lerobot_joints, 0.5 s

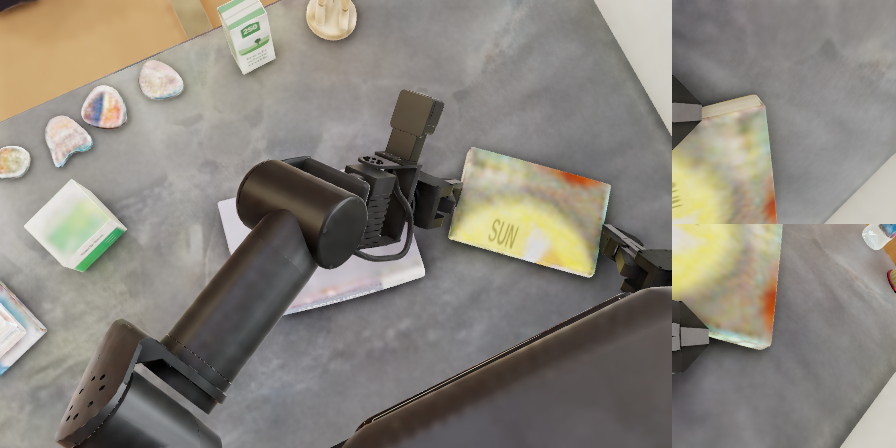R joints 61 -21 -9 -112 -54 6 0, 159 -347 20, 71 4 -70, -34 -86 -39, 0. L joints -33 5 -70 -72 59 48 0, 305 -183 26, -3 -65 -76, -74 -50 45, 0. Camera 178 47 919, 17 -8 -98, -42 -91 0
{"right_j1.pos": 61.1, "right_j2.pos": -20.8, "right_j3.pos": -9.1, "right_j4.pos": -112.4, "right_j5.pos": -54.1, "right_j6.pos": 6.4, "right_j7.pos": -0.5, "right_grip.pos": 0, "left_j1.pos": -33.3, "left_j2.pos": 5.4, "left_j3.pos": -70.0, "left_j4.pos": -72.2, "left_j5.pos": 58.7, "left_j6.pos": 47.9, "left_j7.pos": 0.2, "left_grip.pos": 0}

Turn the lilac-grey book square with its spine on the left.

{"right_j1.pos": 68.4, "right_j2.pos": -23.3, "right_j3.pos": -13.1, "right_j4.pos": -119.0, "right_j5.pos": -57.8, "right_j6.pos": 6.0, "right_j7.pos": -0.4, "right_grip.pos": 0, "left_j1.pos": -36.3, "left_j2.pos": 9.2, "left_j3.pos": -69.5, "left_j4.pos": -79.2, "left_j5.pos": 66.1, "left_j6.pos": 51.9, "left_j7.pos": 4.2, "left_grip.pos": 0}
